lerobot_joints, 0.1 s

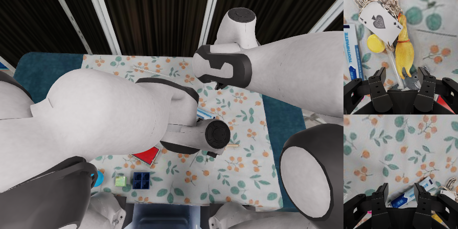R joints 12 9 -1 -131 0 140 19, 518 -147 152, 0 0 -100, -80 -60 0, 45. L joints -13 10 -34 -148 48 152 -26, 303 -65 75, 24 12 -96, -92 34 -18, 56. Camera 88 7 851, 36 1 -93, 7 -100 2
{"right_j1.pos": 12.2, "right_j2.pos": 9.0, "right_j3.pos": -1.1, "right_j4.pos": -130.8, "right_j5.pos": -0.1, "right_j6.pos": 139.7, "right_j7.pos": 19.2, "right_grip.pos": 53, "left_j1.pos": -13.1, "left_j2.pos": 9.5, "left_j3.pos": -34.0, "left_j4.pos": -148.4, "left_j5.pos": 48.3, "left_j6.pos": 152.4, "left_j7.pos": -26.1, "left_grip.pos": 66}

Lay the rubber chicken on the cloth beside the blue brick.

{"right_j1.pos": 12.2, "right_j2.pos": 8.6, "right_j3.pos": -1.1, "right_j4.pos": -131.2, "right_j5.pos": -0.1, "right_j6.pos": 139.6, "right_j7.pos": 19.0, "right_grip.pos": 53, "left_j1.pos": -15.1, "left_j2.pos": 16.7, "left_j3.pos": -30.1, "left_j4.pos": -145.9, "left_j5.pos": 57.2, "left_j6.pos": 154.5, "left_j7.pos": -32.8, "left_grip.pos": 66}
